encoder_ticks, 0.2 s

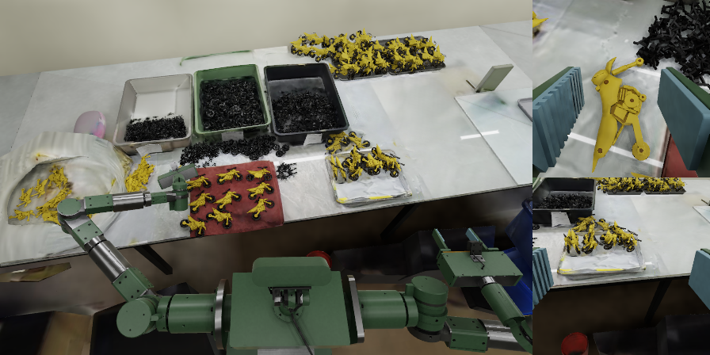R joints 134 10 -29 -139 124 107 58, 179 -473 361, 92 -2 -39, -1 -100 4, 86. L joints -16 44 33 -117 -40 76 -110, 615 442 59, 68 31 -66, 42 -91 0, 47. Camera -110 46 1136, 53 0 -85, -2 -100 -1
3578,2159,1713,471,3464,3267,2713,86,1868,2550,2427,718,1594,2913,792,47

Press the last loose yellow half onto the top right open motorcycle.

3578,2159,1713,471,3464,3267,2713,86,1883,2550,2430,719,1609,2910,782,47
